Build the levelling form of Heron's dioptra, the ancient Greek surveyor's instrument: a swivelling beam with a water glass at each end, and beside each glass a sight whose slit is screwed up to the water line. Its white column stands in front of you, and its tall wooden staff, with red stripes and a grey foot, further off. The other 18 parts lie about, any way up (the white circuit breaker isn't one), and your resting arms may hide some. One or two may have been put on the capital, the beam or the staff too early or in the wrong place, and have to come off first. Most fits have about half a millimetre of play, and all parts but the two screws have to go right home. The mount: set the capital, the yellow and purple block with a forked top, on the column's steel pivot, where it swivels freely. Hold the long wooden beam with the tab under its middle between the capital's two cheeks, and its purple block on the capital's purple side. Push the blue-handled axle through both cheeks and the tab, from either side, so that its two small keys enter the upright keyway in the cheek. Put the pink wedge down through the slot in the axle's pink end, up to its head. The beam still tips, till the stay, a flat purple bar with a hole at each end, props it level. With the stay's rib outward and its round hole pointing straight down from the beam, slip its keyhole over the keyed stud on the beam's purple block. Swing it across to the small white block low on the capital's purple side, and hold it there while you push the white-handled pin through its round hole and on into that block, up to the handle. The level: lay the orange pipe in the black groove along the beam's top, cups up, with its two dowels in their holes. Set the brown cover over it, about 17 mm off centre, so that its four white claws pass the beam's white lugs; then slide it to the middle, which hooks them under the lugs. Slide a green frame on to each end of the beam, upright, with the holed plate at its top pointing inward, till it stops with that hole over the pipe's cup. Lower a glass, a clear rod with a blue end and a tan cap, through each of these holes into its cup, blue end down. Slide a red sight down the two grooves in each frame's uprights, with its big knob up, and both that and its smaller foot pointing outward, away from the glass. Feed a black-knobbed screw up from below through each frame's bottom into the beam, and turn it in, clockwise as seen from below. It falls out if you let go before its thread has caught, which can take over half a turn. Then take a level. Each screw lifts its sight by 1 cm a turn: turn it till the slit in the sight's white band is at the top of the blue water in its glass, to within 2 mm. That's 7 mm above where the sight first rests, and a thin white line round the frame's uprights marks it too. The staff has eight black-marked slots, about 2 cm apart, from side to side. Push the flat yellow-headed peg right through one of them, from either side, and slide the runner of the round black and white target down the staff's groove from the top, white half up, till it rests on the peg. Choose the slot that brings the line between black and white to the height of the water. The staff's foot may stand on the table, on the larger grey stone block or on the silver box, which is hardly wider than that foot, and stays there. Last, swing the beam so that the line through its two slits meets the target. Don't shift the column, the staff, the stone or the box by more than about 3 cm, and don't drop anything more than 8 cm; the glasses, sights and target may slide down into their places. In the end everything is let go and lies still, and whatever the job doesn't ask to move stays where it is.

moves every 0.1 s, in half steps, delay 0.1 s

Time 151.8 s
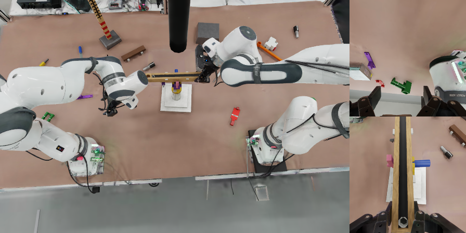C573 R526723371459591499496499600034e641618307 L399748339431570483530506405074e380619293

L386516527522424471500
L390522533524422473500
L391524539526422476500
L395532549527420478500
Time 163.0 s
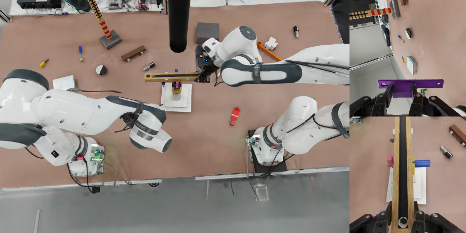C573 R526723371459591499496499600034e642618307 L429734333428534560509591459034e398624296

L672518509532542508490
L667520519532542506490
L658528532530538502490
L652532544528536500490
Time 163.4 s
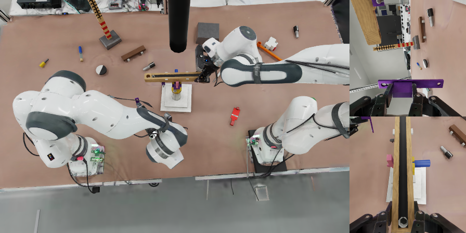C573 R526723371459591499496499600034e642618307 L456732338447517583500598480034e416634302

L633538557524532500490
L618542564520528499490
L586544562514520499490
L563544556508512501490
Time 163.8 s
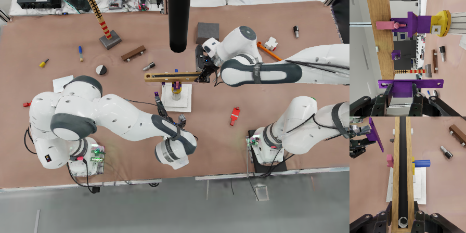C573 R526723371459591499496499600034e642618307 L478732348466503594501600498034e425642303

L536542538502506502490
L521542523496502504490
L510542507494500506490
L504542498492500505490
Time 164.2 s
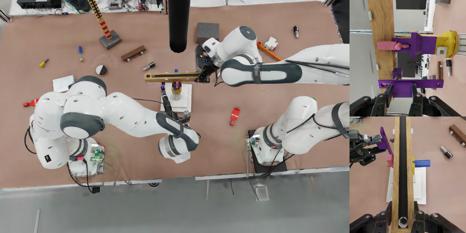C573 R526723371459591499496499600034e642618307 L484732356471497596503600504034e428646305

L502544494490498507490
L500546494490498507490
L500546494490498507490
L500546494490498507490
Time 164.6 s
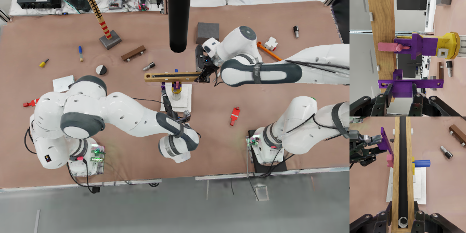C573 R526723371459591499496499600034e642618307 L484732356471497596503600504034e428646305

L500540494490498507490
L498528496492498505490
L498514496494498504490
hold
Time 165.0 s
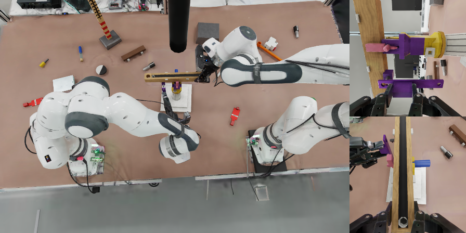C573 R526723371459591499496499600034e642618307 L484737355471499596501600501034e430648306

L498496498
L496494498
L494496498
L492498499
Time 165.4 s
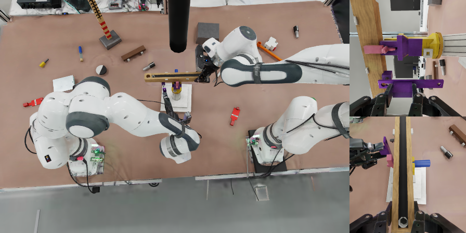C573 R526723371459591499496499600034e642618307 L485737355471500596500600500034e430649306

L492498499
L492496501
L494496502
L496496502
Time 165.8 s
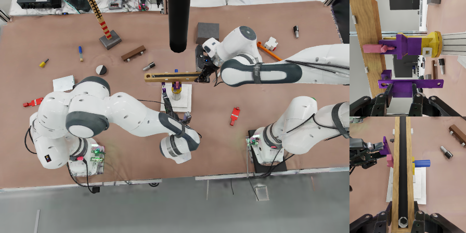C573 R526723371459591499496499600034e642618307 L485738355470501596500600500034e430649306

L496494500
L496494500
L498496500
hold
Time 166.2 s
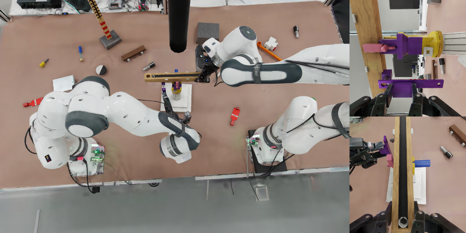C573 R526723371459591499496499600034e642618307 L484737355470501595501600499034e430648307

hold
hold
hold
hold
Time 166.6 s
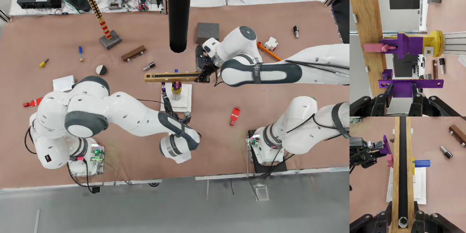C573 R526723371459591499496499600034e642618307 L484737355470501595501600499034e430648306

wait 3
L500500504
L500502506
L499502508502498500490
L499502508
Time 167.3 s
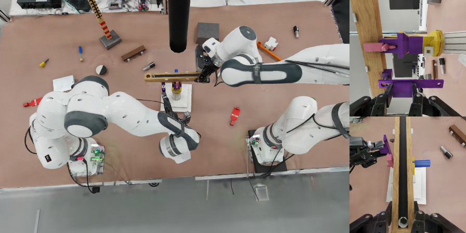C573 R526723371459591499496499600034e642618307 L484737355470501596500600499034e429648306

L502502506
L502502504
L502502504
L504502502
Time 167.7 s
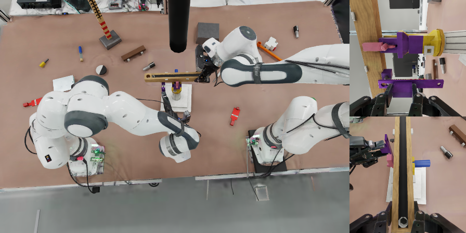C573 R526723371459591499496499600034e642618307 L483737356470501595500600499034e429648307

L504502502
L504502500
L506502498
L506502498
L506502498
L506502498
L506502498
L506502498
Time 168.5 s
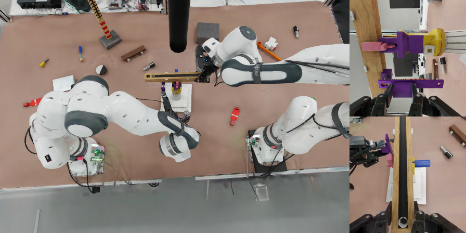C573 R526723371459591499496499600034e642618307 L483737356470500595500600500034e429648307

L504502500
hold
hold
hold
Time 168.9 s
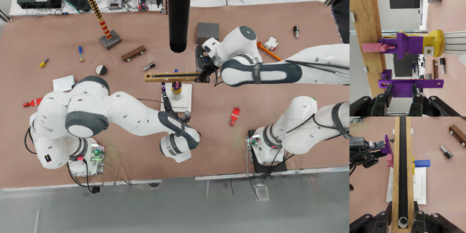C573 R526723371459591499496499600034e642618307 L484737356470500595501600500034e430648307

hold
hold
hold
hold
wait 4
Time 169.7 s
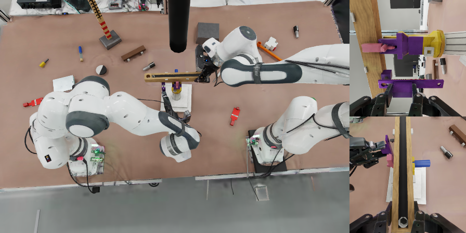C573 R526723371459591499496499600034e642618307 L484737356470500595501600501034e430648307

L500500502
L500500504
L500500506
L499500510
L497502512
L497502514
L497502514
L497502514500500500490
L497504512
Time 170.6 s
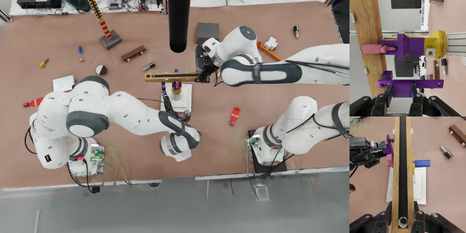C573 R526723371459591499496499600034e642618307 L484737357470499595501600501034e430649307

L497504510
L497504510
L497504510
L497504510
L499502510
L499502508
L500502506
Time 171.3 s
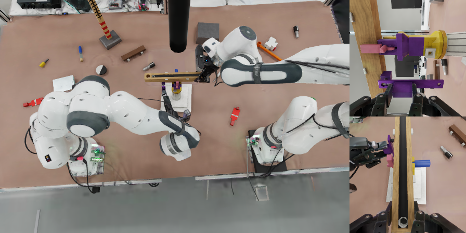C573 R526723371459591499496499600034e642618307 L484737358470498595500600502034e430649307

hold
hold
hold
hold
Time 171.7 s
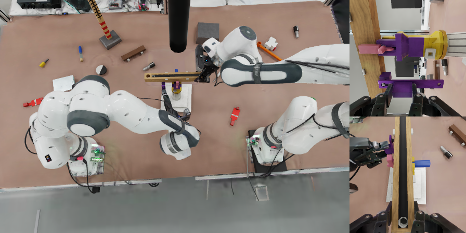C573 R526723371459591499496499600034e642618307 L484737359470499595500600502034e430649308

L500500496
L500498494
L500498494
L500498500
L500498504498502500490
L499498508
L497498514498504500490
L497498512
L497498512
L497498508
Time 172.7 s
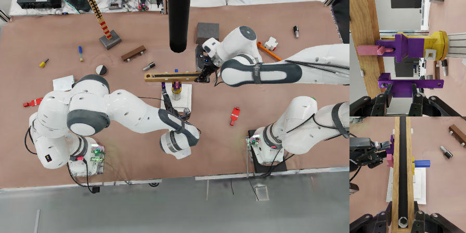C573 R526723371459591499496499600034e642618307 L484738360470499595501600501034e430649308

L498498506
L498498506
L498498506
L498498504
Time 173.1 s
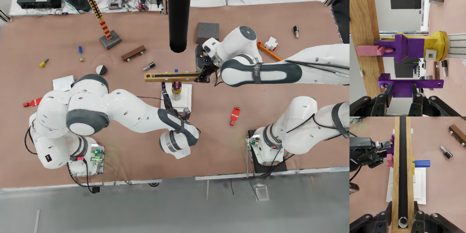C573 R526723371459591499496499600034e642618307 L484738361471499596501600501034e429648308

L498498504
hold
hold
hold
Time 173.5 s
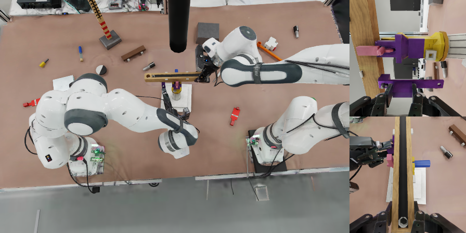C573 R526723371459591499496499600034e642618307 L484738361472500596501600500034e428647308

hold
L500498500500500500490
L500498500500500498490
L502498498499500492490
L504498498497502486490
L506496496495502478490
L508496497494502472490
L510496497494502468490
L510496497492500465490
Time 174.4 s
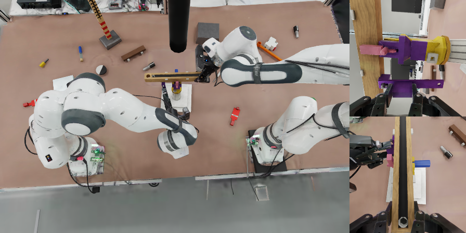C573 R526723371459591499496499600034e642618307 L484737361474503596510600500034e427645308

L510496495494498466490
L510496495494498466490
L510496495496496466490
L510494495496496468490
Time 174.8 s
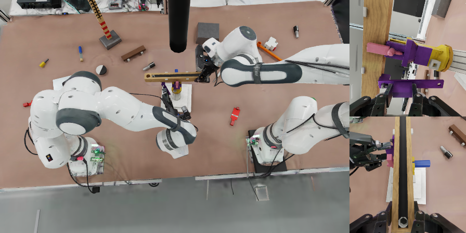C573 R526723371459591499496499600034e642618307 L486737361476508597525597498034e425643308

L510494495496496468490
L510494493496498466490
L510494493496498466490
L510494495496498466490
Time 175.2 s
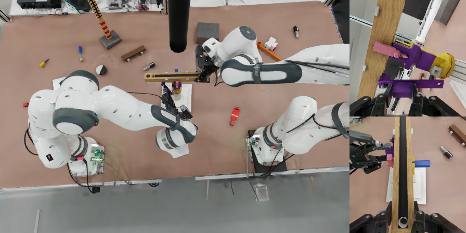C573 R526723371459591499496499600034e642618307 L487737361478511597539592498034e423642308

L508494497500496470490
L508494499500494472490
L506494500503494478490
L506496502505492482490
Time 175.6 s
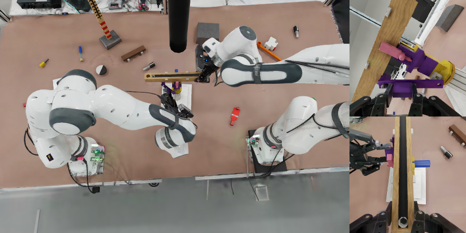C573 R526723371459591499496499600034e642618307 L488736361479514597550587498034e422640307

L504496502505492486490
L504498504505492490490
L502498504505492492490
L502498504505492492490
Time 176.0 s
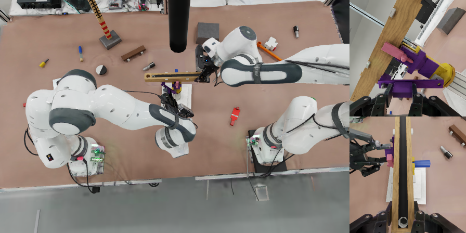C573 R526723371459591499496499600034e642618307 L489736361479514597553585499034e422640307

L502498504504492494490
L502498504504492494490
L502498502504492496490
L500498502502494498490
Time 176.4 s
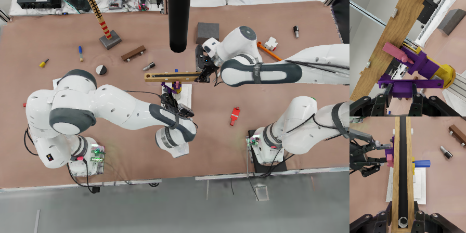C573 R526723371459591499496499600034e642618307 L489736361479514597555583500034e422640307

hold
hold
hold
hold
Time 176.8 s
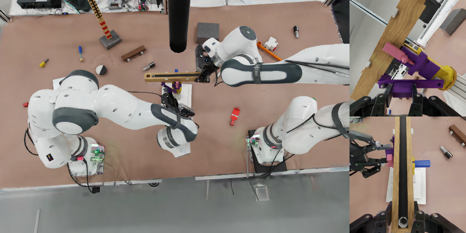C573 R526723371459591499496499600034e642618307 L489736361477512597556583502034e423642308

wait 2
L498500498498500504490
L496500496495500508490
L494500494493502514490
L493500492491502519490
L491500489490504525490
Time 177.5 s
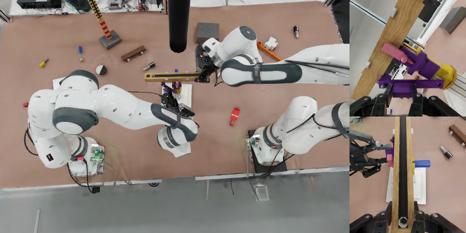C573 R526723371459591499496499600034e642618307 L489736361477513596553584502034e423642308

L491502489490504527490
L489502491492504530490
L488502493494504532490
L488502495496502534490
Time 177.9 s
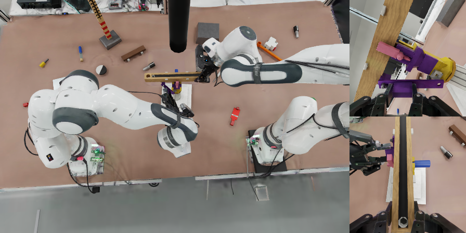C573 R526723371459591499496499600034e642618307 L488737361475513596543590498034e423642308

L488502495500502534490
L488502497502502536490
L488502497502502536490
L488502499504502536490
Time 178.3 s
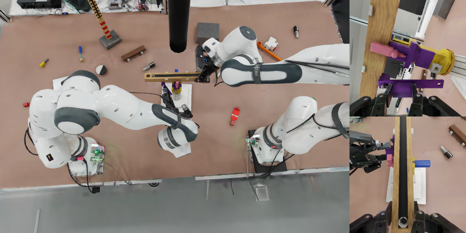C573 R526723371459591499496499600034e642618307 L486737361473511596529596497034e424643308

L488502499504502534490
L488502501506502534490
L488502501508502533490
L490502501508502531490
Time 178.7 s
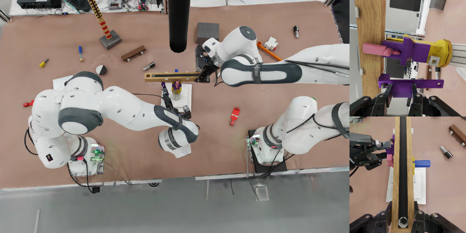C573 R526723371459591499496499600034e642618307 L485737361471507596514599497034e426645308

L492502501509504523490
L494500502507504518490
L496500502505504512490
L496500502503504508490
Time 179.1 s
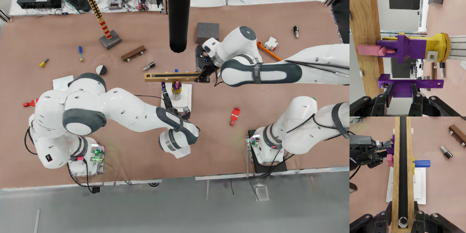C573 R526723371459591499496499600034e642618307 L484737361471502596503600499034e428646308

L498500502504504506490
L498500502504504506490
L498500500504504504490
hold
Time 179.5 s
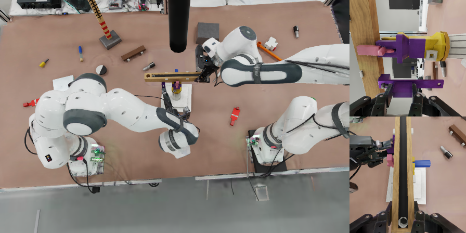C573 R526723371459591499496499600034e642618307 L484737361471501596502600499034e428647308

hold
hold
hold
hold
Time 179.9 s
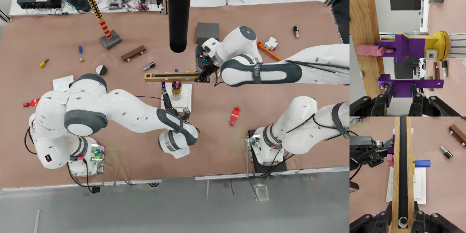C573 R526723371459591499496499600034e642618307 L484737361472500596501600501034e429647308

hold
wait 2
L500500500500500500514
L500500500500500500514
L500500500500500500514
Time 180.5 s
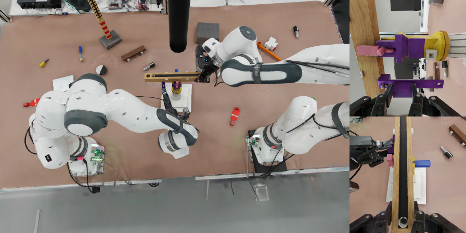C573 R526723371459591499496499600034e642618307 L483737361472499596500600501036e429647308

L500500498498500500509
L502500496
L502500494
L502500494
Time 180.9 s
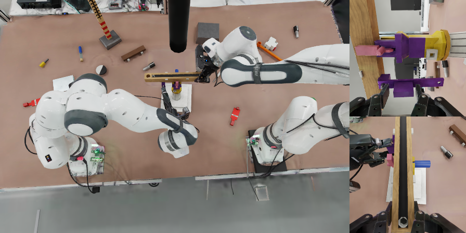C573 R526723371459591499496499600034e642618307 L483737362472499596500600501047e429647308

L502500494
L502502494
L502502496
L500504498
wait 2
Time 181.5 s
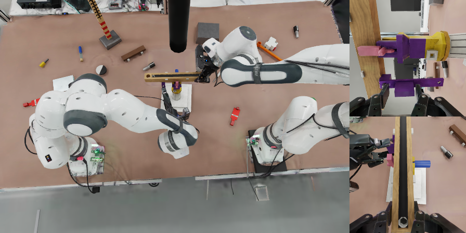C573 R526723371459591499496499600034e642618307 L484737361472500596501600501047e428647308

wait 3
L498500500500502500500
L498500500500506500500
L500500498500514500500
L502498498502524500500
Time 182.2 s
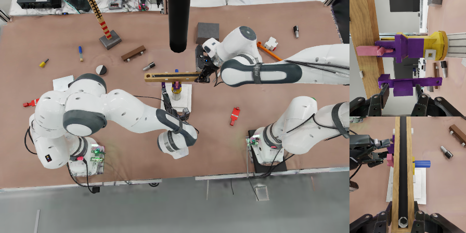C573 R526723371459591499496499600034e642618307 L483738361473500596500600500047e428646307

L504494498504534500500
L504494498504540498500
L502494500504544496500
L500492502504546496500
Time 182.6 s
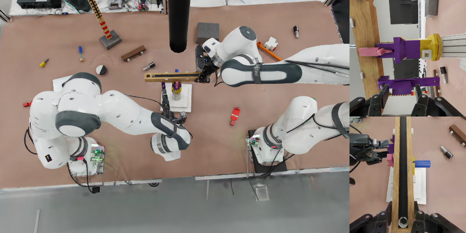C573 R526723371459591499496499600034e642618307 L484738360487500599498600500047e424642306

L500492502502546496500
L500492502502546494500
L502490502502546494500
L504490502502546494500
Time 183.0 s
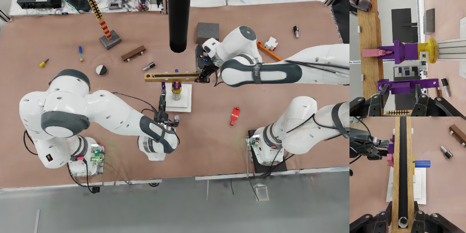C573 R526723371459591499496499600034e642618307 L484739360510500600497600501047e418636305

L504490502502546494500
L504488504500544494500
L506488504501542492500
L506486504501538492500
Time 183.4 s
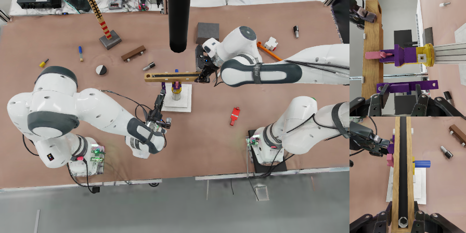C573 R526723371459591499496499600034e642618307 L484739360531499595496600502047e411631304

L508484503501530492500
L510486501501522492500
L514484499499516492500
L518486499499510490500
